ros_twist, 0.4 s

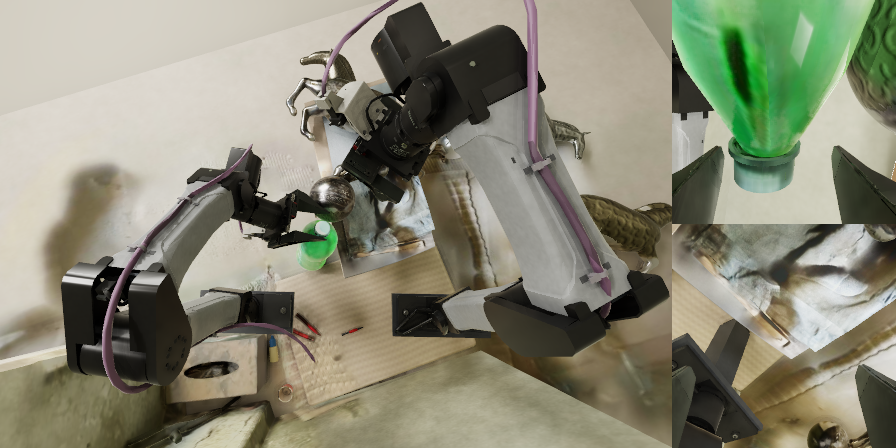R 251 -73 494, 5 28 -96, 88 -47 -10, 87. L 184 55 366, -16 -77 -62, 98 -8 -16, 58. Camera 73 10 962, 19 2 -98, 2 -100 -1

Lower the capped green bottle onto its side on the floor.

right_twist: {linear: {x: 0.011, y: -0.028, z: 0.015}, angular: {x: 0.05, y: -0.06, z: 0.00}}
right_gripper: {position: 0.087}
left_twist: {linear: {x: 0.001, y: -0.001, z: 0.005}, angular: {x: 0.10, y: -0.04, z: -0.06}}
left_gripper: {position: 0.057}
